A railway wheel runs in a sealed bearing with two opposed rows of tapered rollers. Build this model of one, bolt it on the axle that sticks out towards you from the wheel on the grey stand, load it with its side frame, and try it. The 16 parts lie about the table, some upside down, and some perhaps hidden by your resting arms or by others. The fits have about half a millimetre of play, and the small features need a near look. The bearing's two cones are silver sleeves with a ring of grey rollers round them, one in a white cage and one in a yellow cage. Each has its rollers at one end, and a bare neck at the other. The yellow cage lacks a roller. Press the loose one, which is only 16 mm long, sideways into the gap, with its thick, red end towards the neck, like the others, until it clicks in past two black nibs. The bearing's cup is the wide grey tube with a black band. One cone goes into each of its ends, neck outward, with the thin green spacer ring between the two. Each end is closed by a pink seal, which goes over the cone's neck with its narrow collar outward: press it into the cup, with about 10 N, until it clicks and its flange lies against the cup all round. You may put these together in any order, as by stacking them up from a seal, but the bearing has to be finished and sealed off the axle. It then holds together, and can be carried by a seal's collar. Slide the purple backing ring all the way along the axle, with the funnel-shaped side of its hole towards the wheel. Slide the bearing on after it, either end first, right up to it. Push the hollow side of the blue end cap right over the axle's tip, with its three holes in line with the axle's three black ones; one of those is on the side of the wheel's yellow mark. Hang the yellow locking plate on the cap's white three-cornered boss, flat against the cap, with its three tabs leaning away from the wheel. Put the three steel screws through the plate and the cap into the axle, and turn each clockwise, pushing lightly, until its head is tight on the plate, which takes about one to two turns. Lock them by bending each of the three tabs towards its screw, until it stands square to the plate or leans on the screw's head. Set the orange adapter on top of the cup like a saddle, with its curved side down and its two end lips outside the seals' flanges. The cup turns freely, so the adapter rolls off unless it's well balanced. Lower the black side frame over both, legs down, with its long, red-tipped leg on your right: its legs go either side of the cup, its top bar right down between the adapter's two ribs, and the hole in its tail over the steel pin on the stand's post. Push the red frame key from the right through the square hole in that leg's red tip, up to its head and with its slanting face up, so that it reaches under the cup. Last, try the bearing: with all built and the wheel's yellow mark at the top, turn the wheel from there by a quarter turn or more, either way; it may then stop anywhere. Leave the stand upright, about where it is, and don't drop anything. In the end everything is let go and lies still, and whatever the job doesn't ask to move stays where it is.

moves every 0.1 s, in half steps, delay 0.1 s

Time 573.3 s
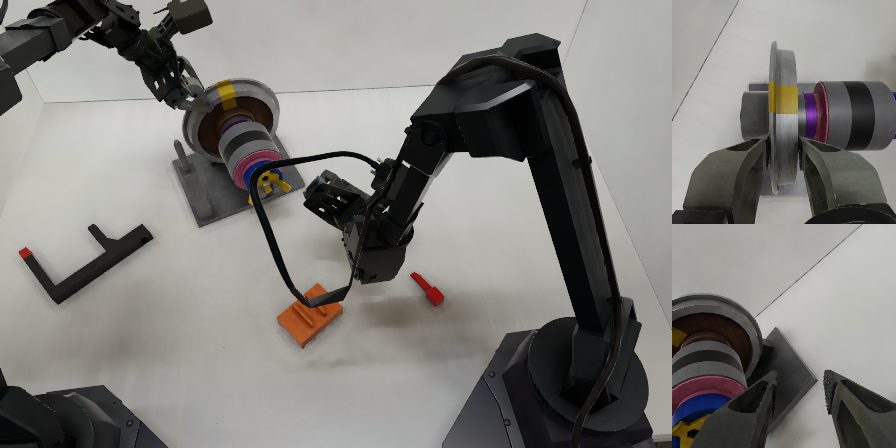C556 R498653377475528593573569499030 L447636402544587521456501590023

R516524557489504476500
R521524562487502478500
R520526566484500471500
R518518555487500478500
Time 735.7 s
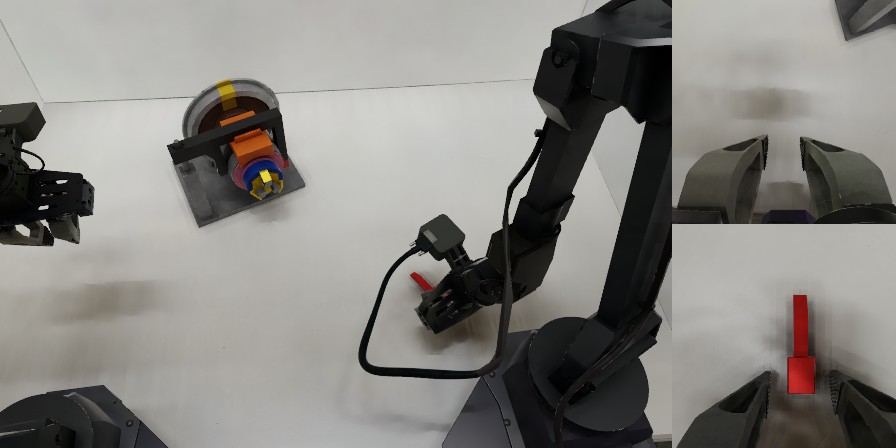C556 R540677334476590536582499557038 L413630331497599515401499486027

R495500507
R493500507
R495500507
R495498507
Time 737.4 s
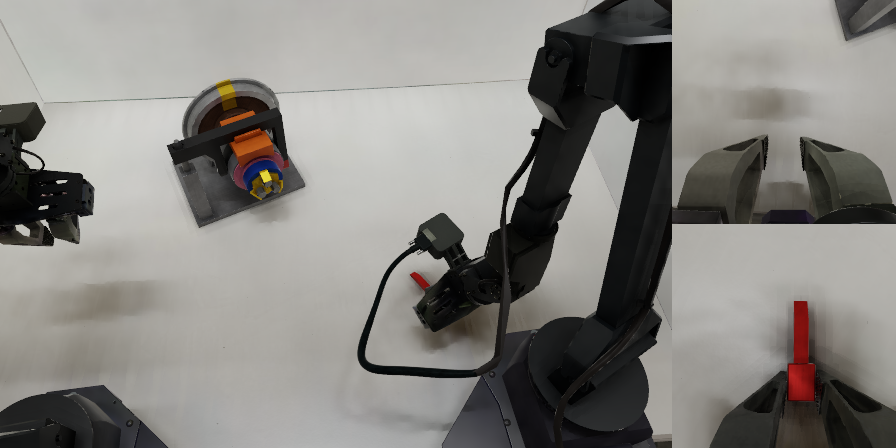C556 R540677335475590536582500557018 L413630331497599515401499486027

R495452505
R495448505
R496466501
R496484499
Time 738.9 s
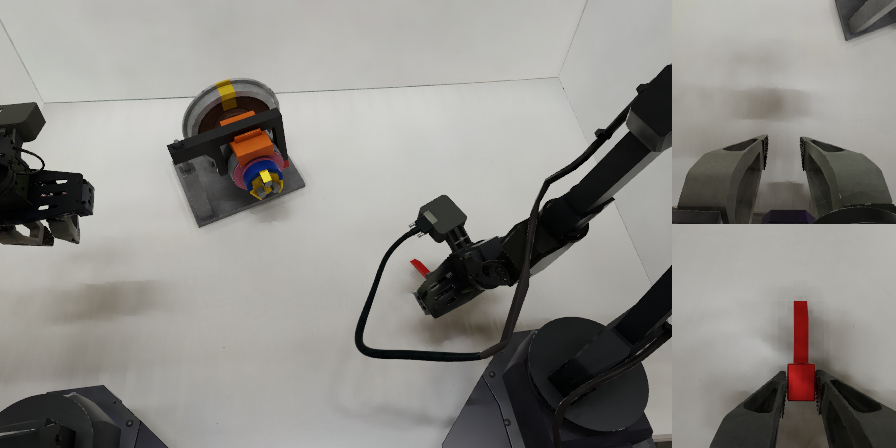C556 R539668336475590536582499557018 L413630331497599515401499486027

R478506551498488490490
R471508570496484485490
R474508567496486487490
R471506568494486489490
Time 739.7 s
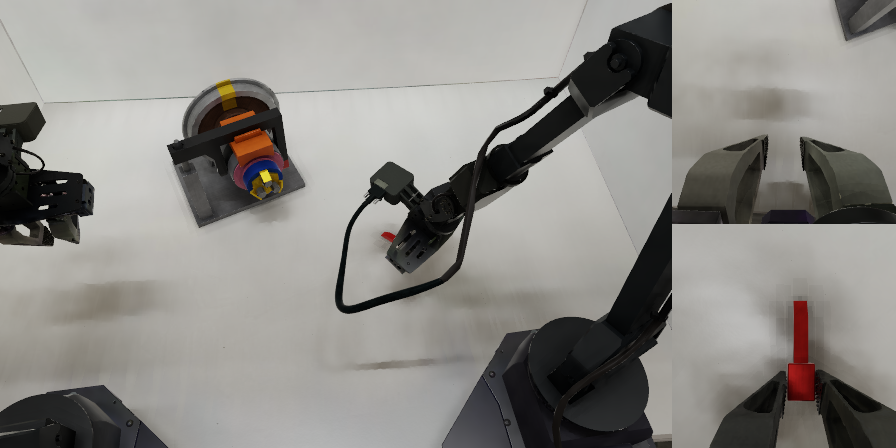C556 R529670354481594527566492574018 L413630331497599515401499486027

R469492568495480493490
R464490575493482493490
R462486575491478495490
R460482579490472497490
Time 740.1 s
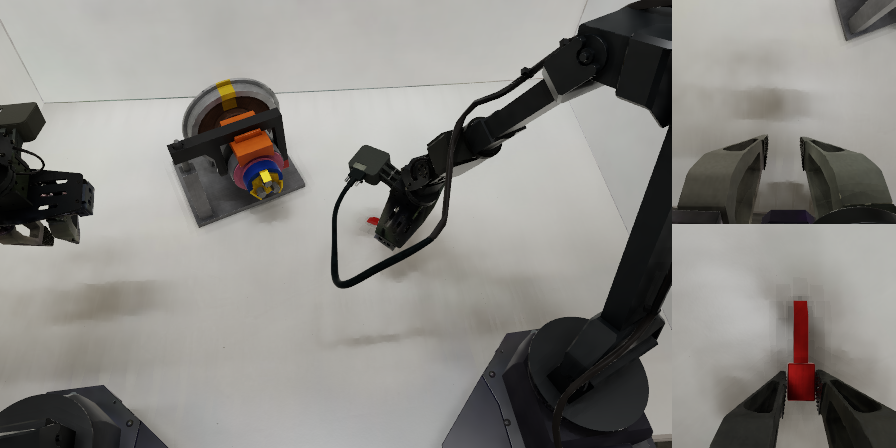C556 R523670365483597519552493585018 L413630331497599515401499486027

R465480570492478499490
R465480570492476501490
R458478575493470503490
R469480560495480503490
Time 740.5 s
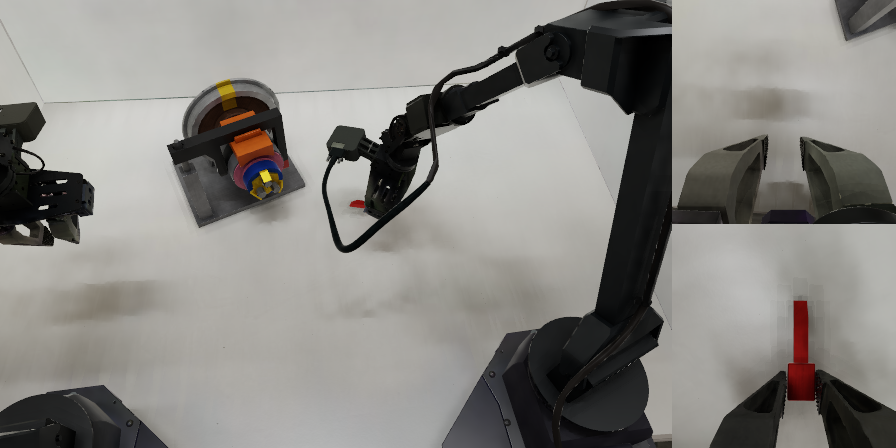C556 R517668374481598511536497593018 L413630331497599515401499486027

R467484560495478507490
R460484567493468509490
R457484570492464511490
R459482571494464513490
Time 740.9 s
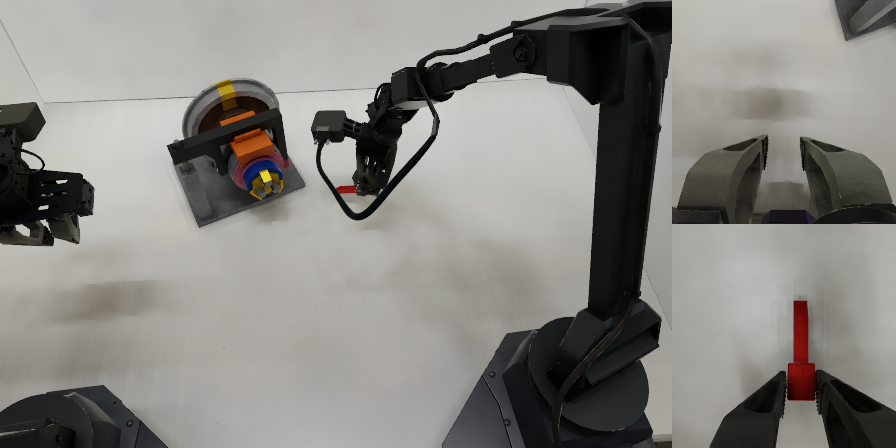C556 R510667385476597500513504599018 L413630331497599515401499486027

R458478566496464516490
R458478562497464518490
R461476557497464520490
R466474551499466518490
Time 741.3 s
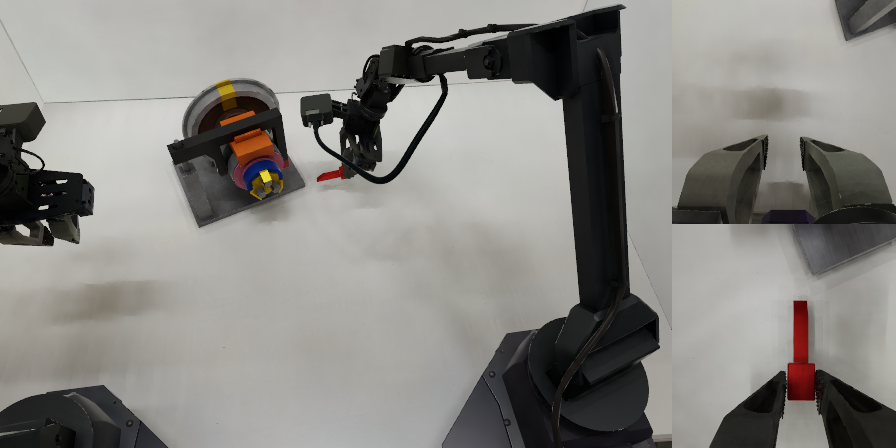C556 R503667392470595490490507599018 L413630331497599515401499486027

R478476539500480514490
R480472535502482514490
R481472533502480514490
R481470533502480514490
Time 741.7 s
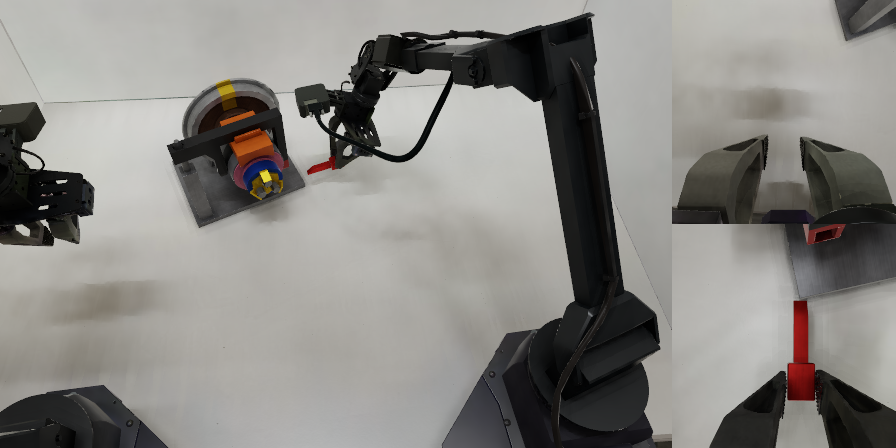C556 R499666397465592483473507596018 L413630331497599515401499486027

R488474526502486512490
R490472525502488512490
R488472525504488513490
R488470526504486513490
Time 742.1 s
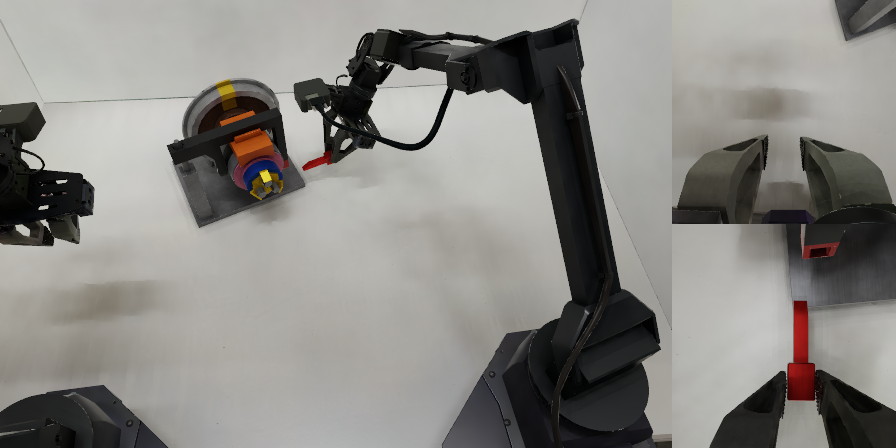C556 R497666400461590478461505592018 L413630331497599515401499486027

R488470525504490513490
R490470523502492510490
R493470521502492510490
R495472517503496509490
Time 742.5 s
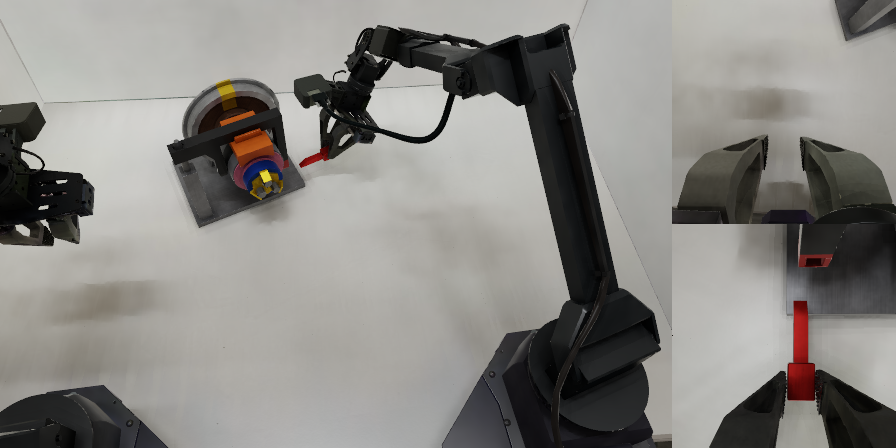C556 R495665401459588476454504589018 L413630331497599515401499486027

R498476516503500507490
R499474518503502505490
R500476516
R500476516
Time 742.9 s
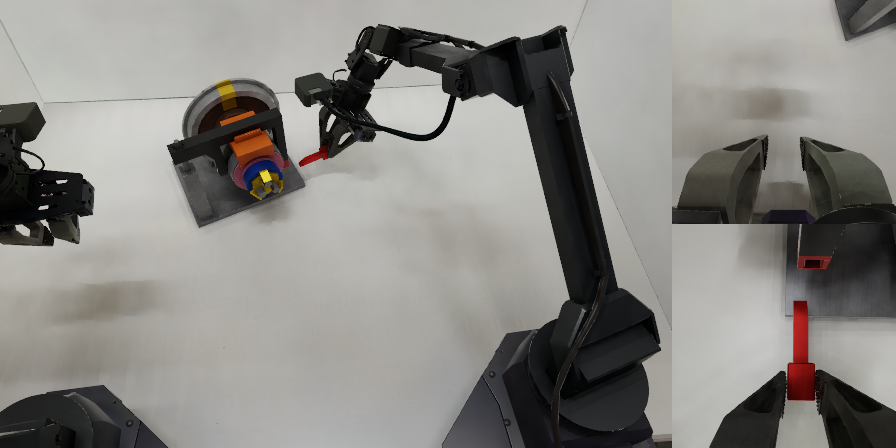C556 R495664402458587475453503588018 L413630331497599515401499486027

R500478512
R499484508
R497486506
R497488504
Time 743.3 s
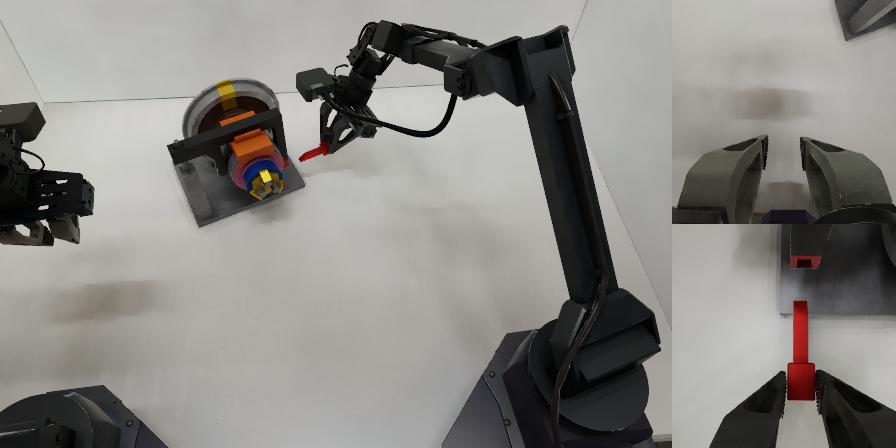C556 R495663403457587476454502589018 L413630331497599515401499486027

R497488504
R500490502
R498490502
R498492502
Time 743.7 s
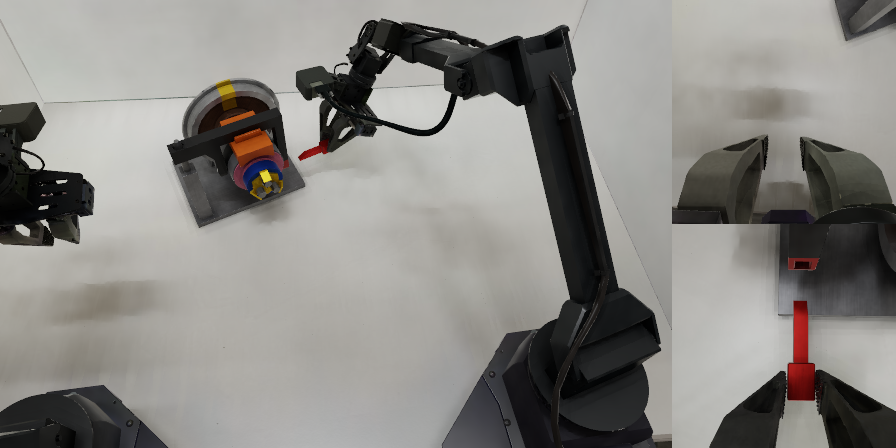C556 R495663403457587476454502589018 L413630331497599515401499486027

hold
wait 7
R495502495
R489502494500500502490
R485502492499500504490
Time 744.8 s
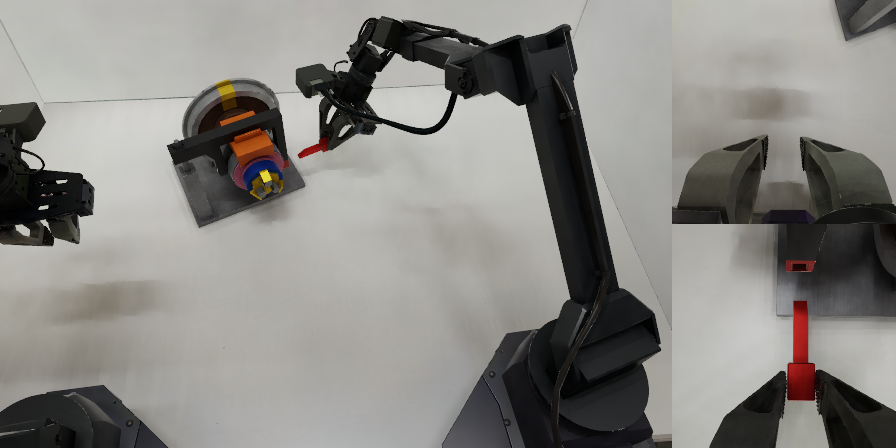C556 R495662404457587477454501589018 L413630331497599515401499486027

R482504487
R478504483498498502490
R483506481496496501490
R486506484
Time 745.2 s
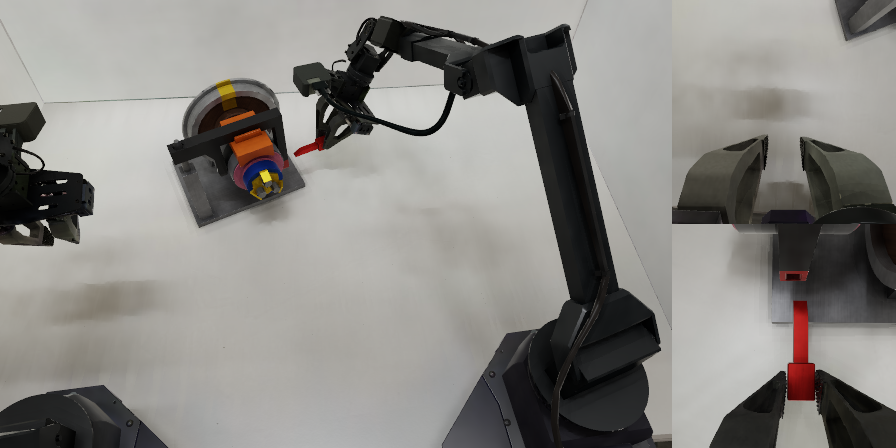C556 R493661404455586477455500589018 L413630331497599515401499486027

R490508486
R493508491
R495510491
R493510491
R493508491
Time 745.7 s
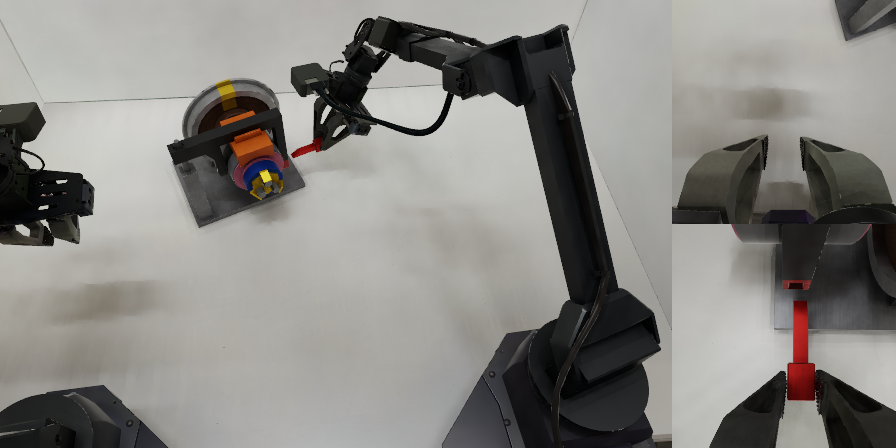C556 R492661403454586476454501589018 L413630331497599515401499486027

R495510491
R499508496
R502506498
R503508496
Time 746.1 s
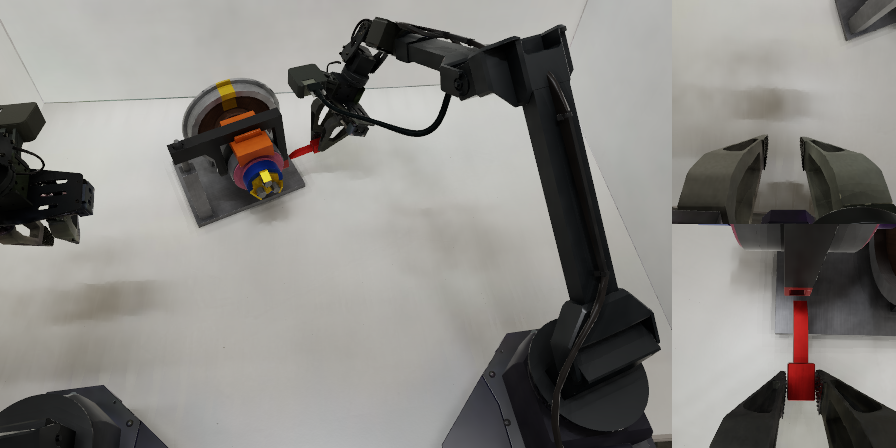C556 R491661402454586475453501588018 L413630331497599515401499486027

R502508498
R502506498
R502506498
R502504498
hold
R502504498
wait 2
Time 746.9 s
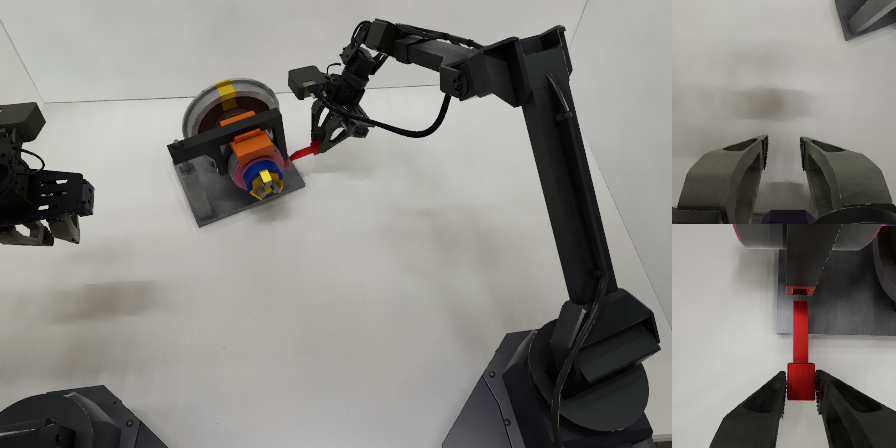C556 R491662402455586475453501588018 L413630331497599515401499486027

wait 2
R498500502
R496498501
R490498498502502500490
R484498496
R485496494
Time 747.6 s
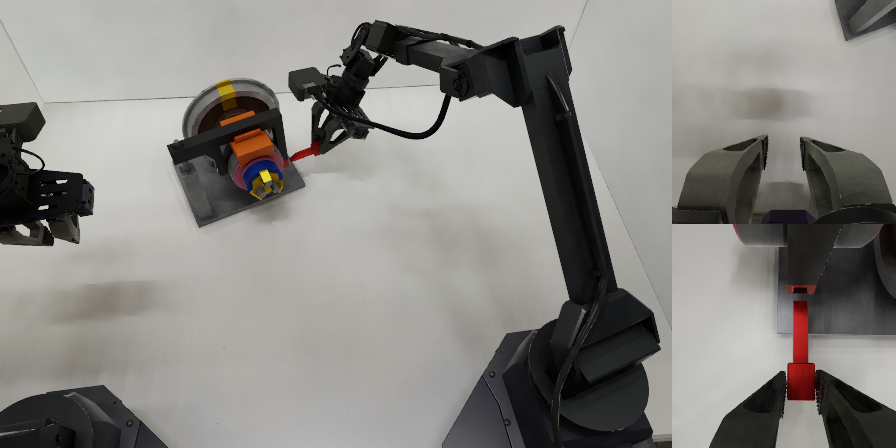C556 R491662402455586475454501589018 L413630331497599515401499486027

R481492493
R483492493
R486490496
R488490496
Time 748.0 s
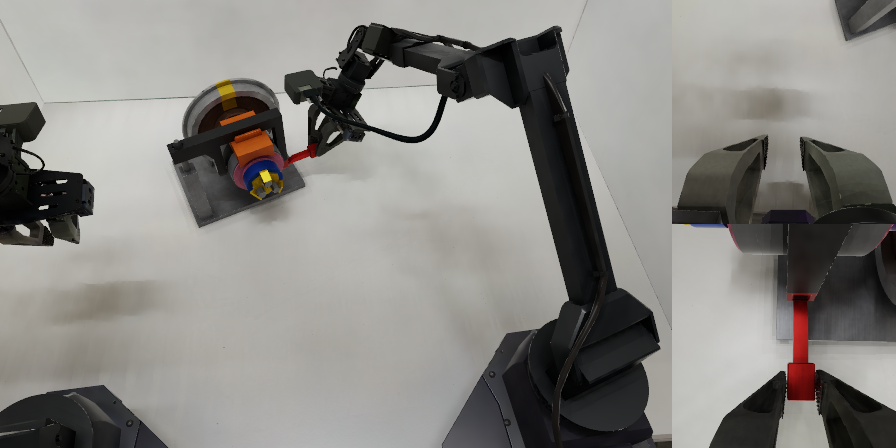C556 R489663401455586476454501589018 L413630331497599515401499486027

R490492497
R488490496
R490492497
R490492497
R492492497
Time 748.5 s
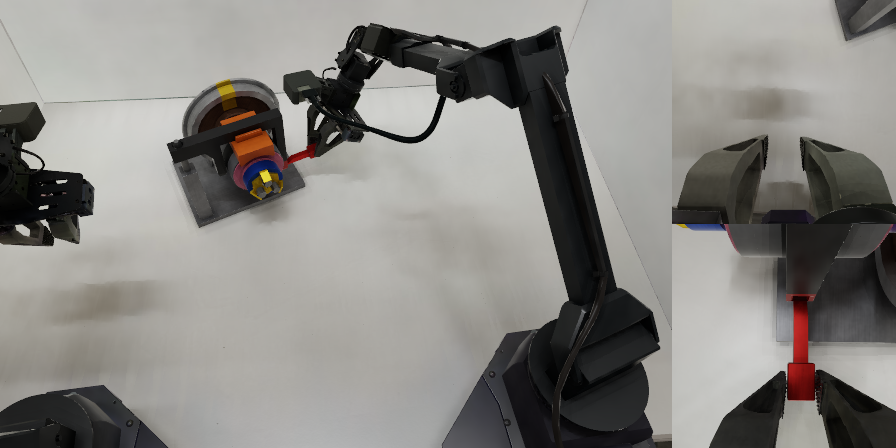C556 R489663401455586476454501589018 L413630331497599515401499486027

R492492497
R492492497
R492494497
R492492497
R492492497
R494494499
R494494499
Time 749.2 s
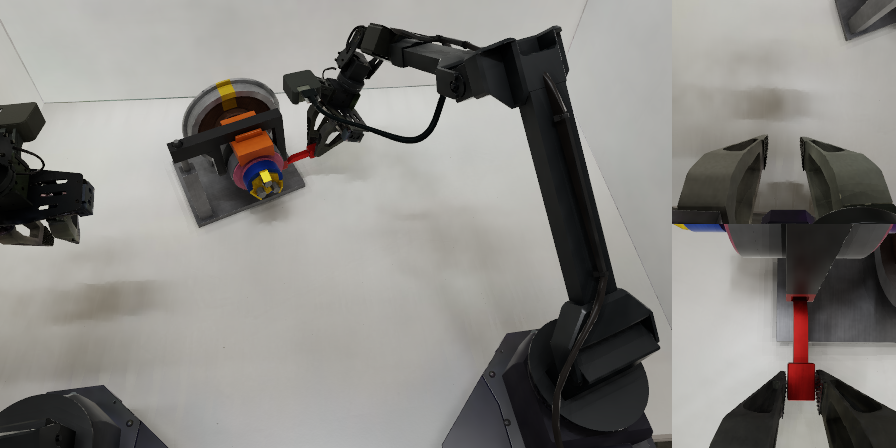C556 R489662400455586476454501589018 L413630331497599515401499486027

hold
R515500510
R516500515
R516500513
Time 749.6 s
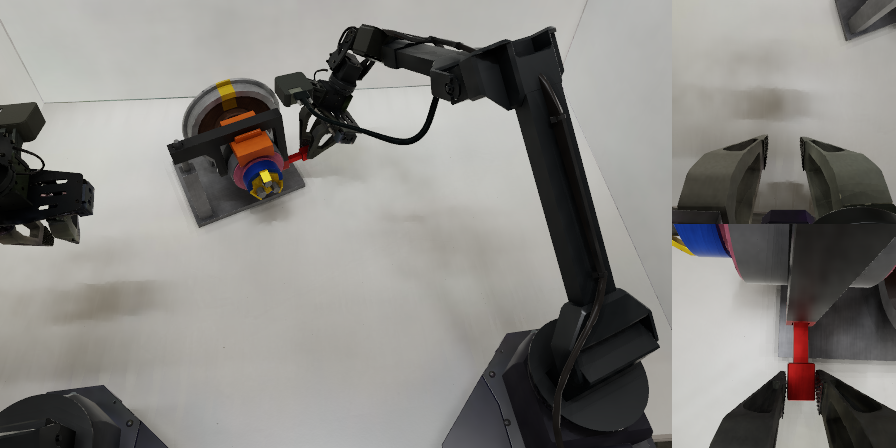C556 R486662399455586475452501588018 L413630331497599515401499486027

R513500510
R509500507
hold
hold
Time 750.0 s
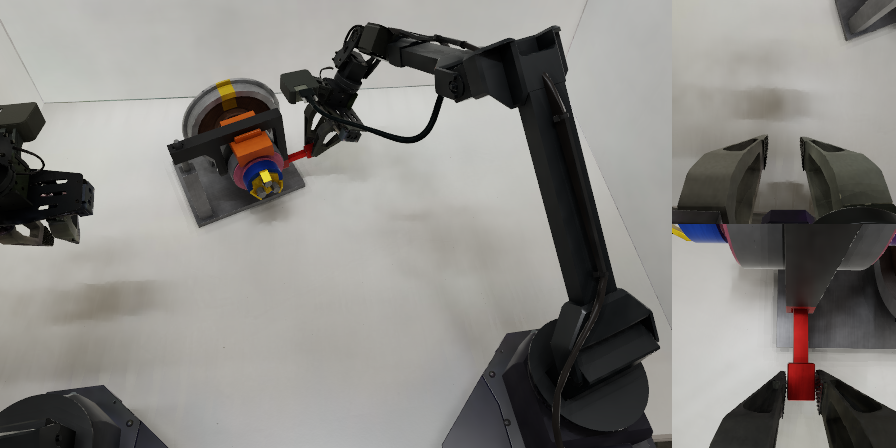C556 R488662400454586475454501589018 L413630331497599515401499486027

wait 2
R496498499500500500507
R494500497
R488500496
R481500491
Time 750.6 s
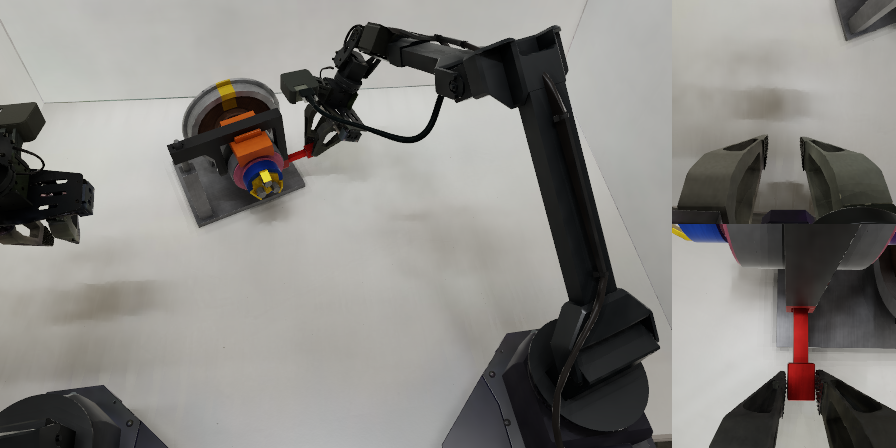C556 R488662400454586476454501589018 L413630331497599515401499486027

R472500486
R465498480500500502500
R472498484
R476500486
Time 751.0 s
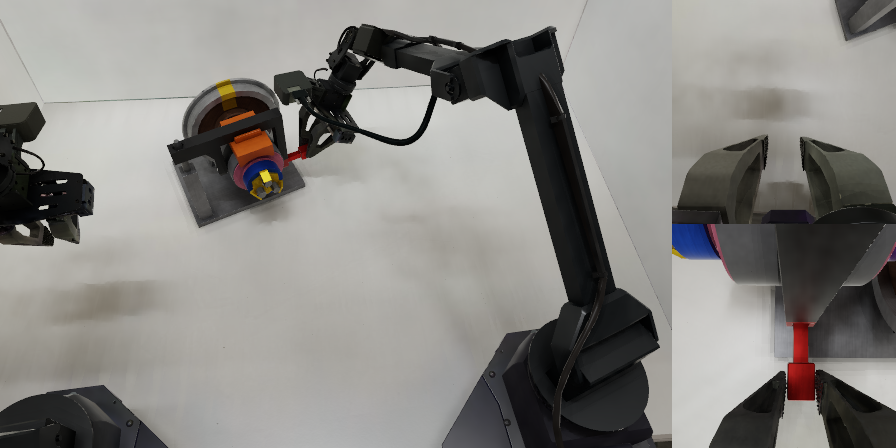C556 R485662399454586476455500589018 L413630331497599515401499486027

R478500487
R476500482
R478500485
R478500485
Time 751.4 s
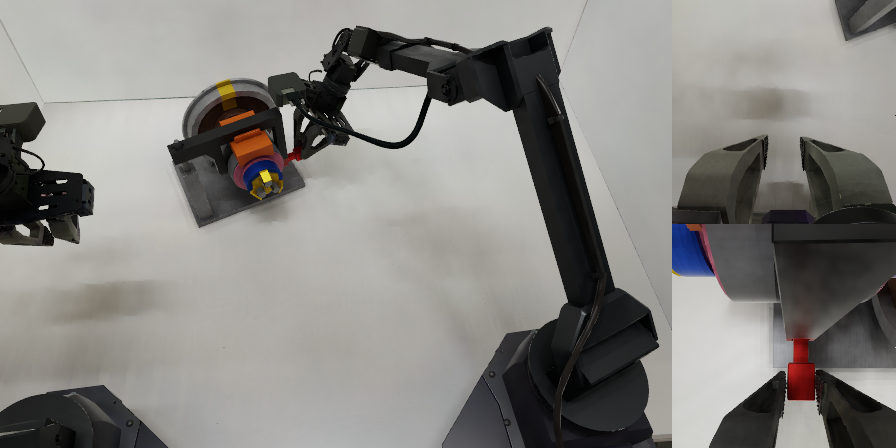C556 R483662398454586477455500589018 L413630331497599515401499486027

R478500485
R480500485
R482500485
R483500489
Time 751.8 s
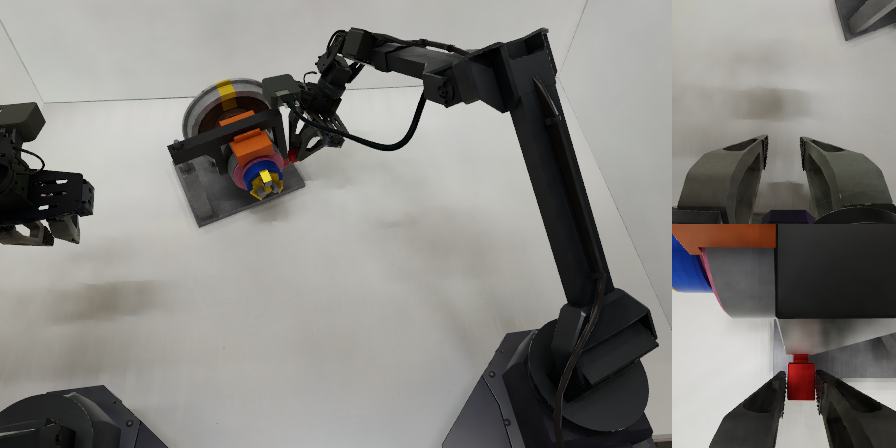C556 R481662397454586476455500589018 L413630331497599515401499486027

R487500490
R487500490
R487500490
R487500490
R487500490
R489500490
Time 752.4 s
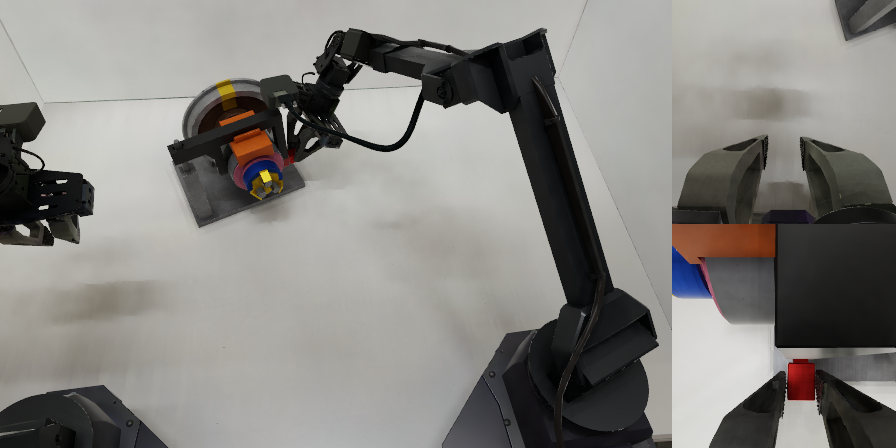C556 R480662396454586476455500589018 L413630331497599515401499486027

R493500495
R495500495
R497500495
R495500495
R497500495
hold
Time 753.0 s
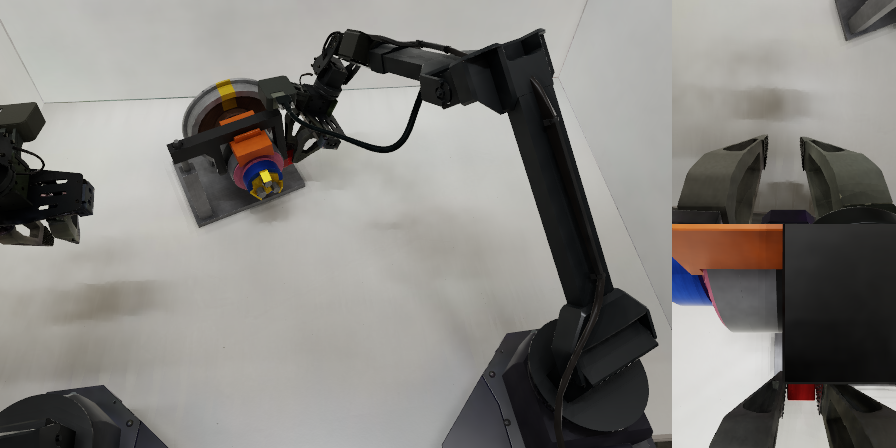C556 R479662396454585476455501589018 L413630331497599515401499486027

hold
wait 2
R498498500500500500490
R502498502
hold
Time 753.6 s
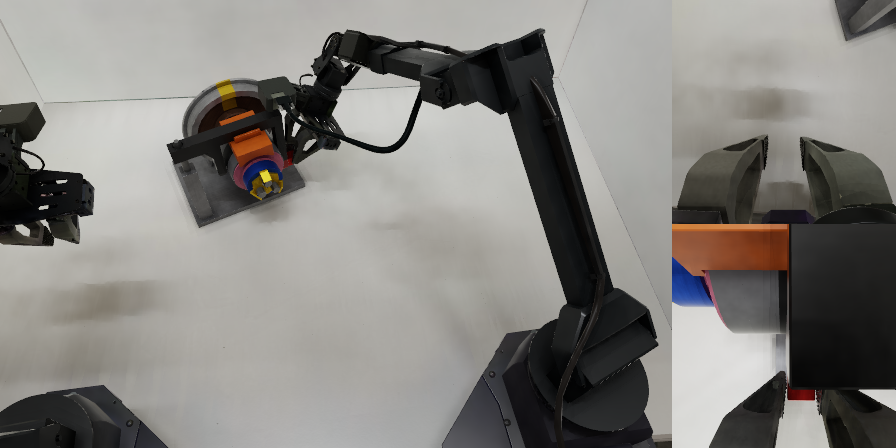C556 R479662396454585476455501589018 L413630331497599515401499486027

hold
R500498502500500500514
R500498502500500500512
R500498502500500500509
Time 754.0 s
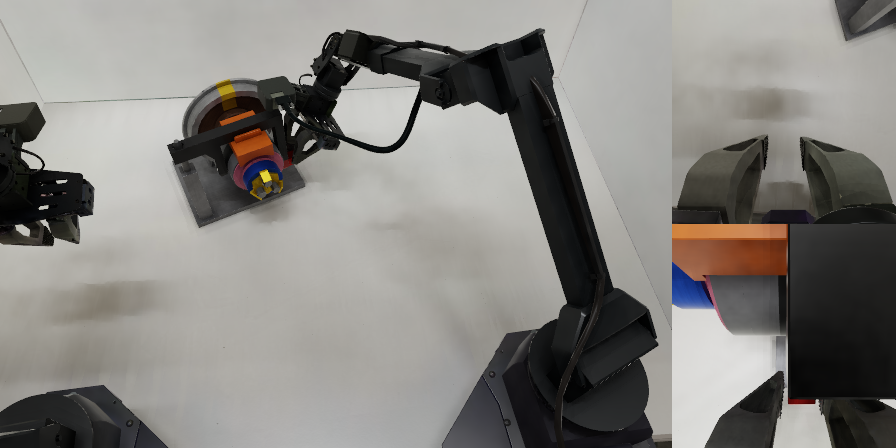C556 R479662395454585475455501589024 L413630331497599515401499486027

R511502510
R514504512
R514504512
R518502513
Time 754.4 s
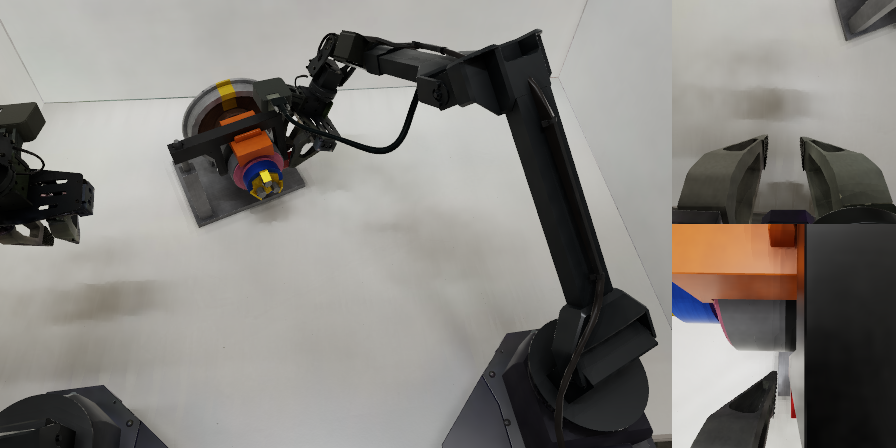C556 R478661394454585475454501589029 L413630331497599515401499486027

R520502513
R524504514
R526502512
R523502512
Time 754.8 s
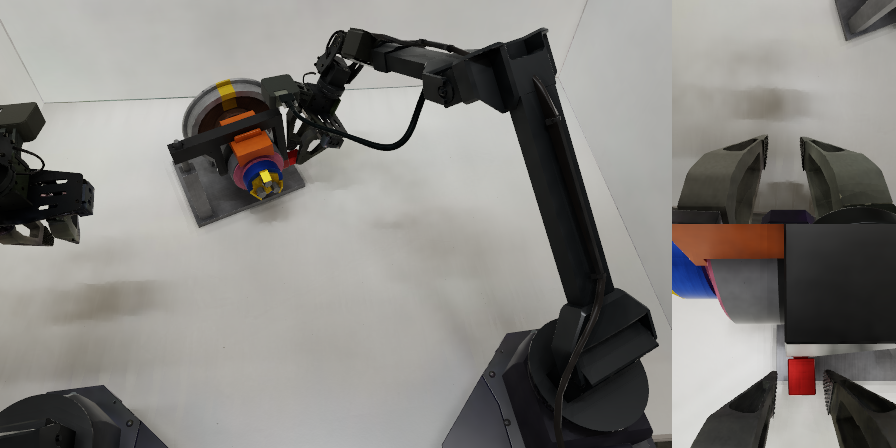C556 R481662396454585476455501590029 L413630331497599515401499486027

R519502509
R515502506
R510502503502498500471
R506502501502498500471
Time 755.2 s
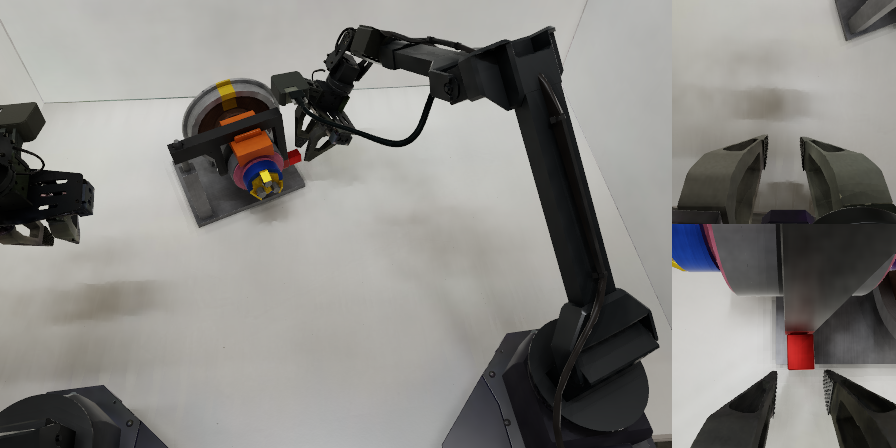C556 R484662398454585476456501590016 L413630331497599515401499486027

R504502499500498498485
R503502496
hold
hold
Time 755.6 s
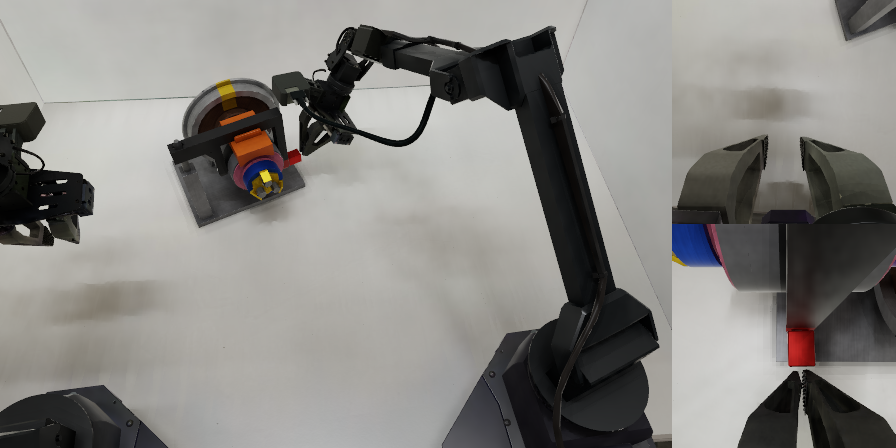C556 R485662398454586476455501589000 L413630331497599515401499486027

R498502498
R495502495
R489502494
R487502492
R485502492
R483502489
R485502490
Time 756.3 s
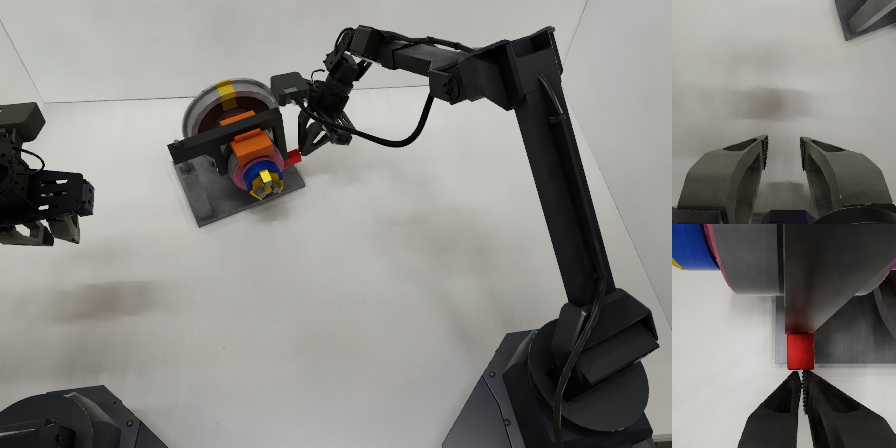C556 R484662398454586476455501589000 L413630331497599515401499486027

R489500492
R493502495
R493502495
R495502495
R493502495
R493502495
R495502495
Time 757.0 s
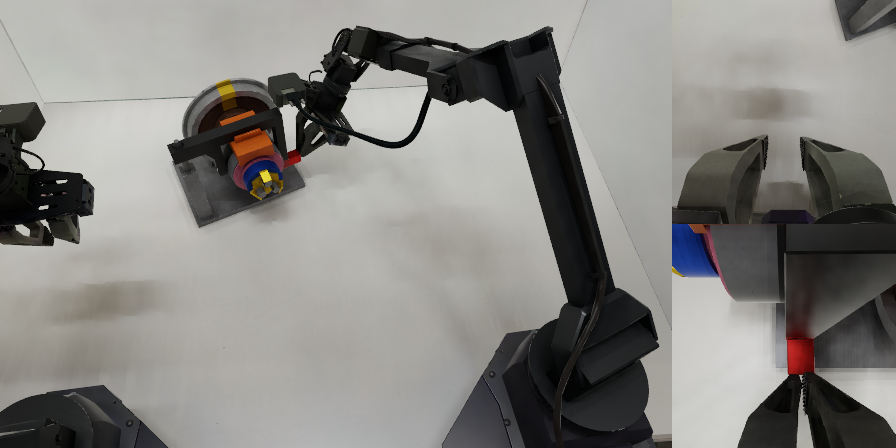C556 R483662397454586476455501589000 L413630331497599515401499486027

R496500497
R496500497
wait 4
R508500503
R515500506
R526492512
R536486518
R541482524
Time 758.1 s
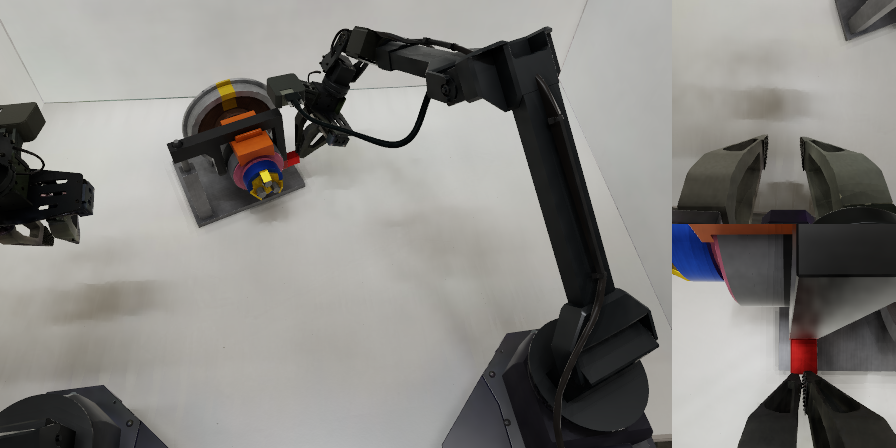C556 R484662397455585474454503589000 L413630331497599515401499486027

R540478528
R535478525
R527478522
R525480520
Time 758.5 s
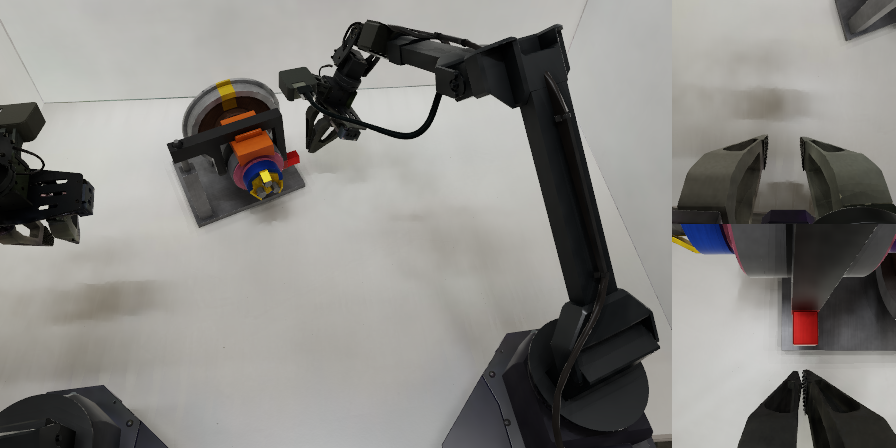C556 R488660399455585474455503589000 L413630331497599515401499486027

R525480520
R526480518
R523480520
R520484517
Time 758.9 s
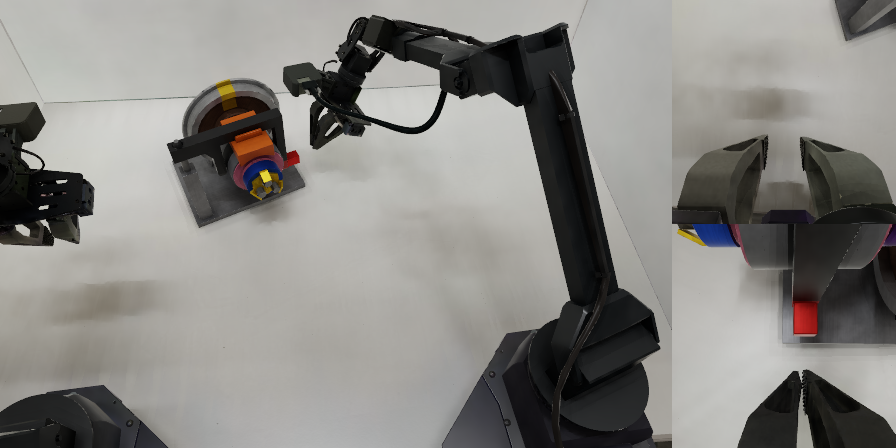C556 R490659400455585474455503589000 L413630331497599515401499486027

R514486514
R514490514
R514490514
R512492512
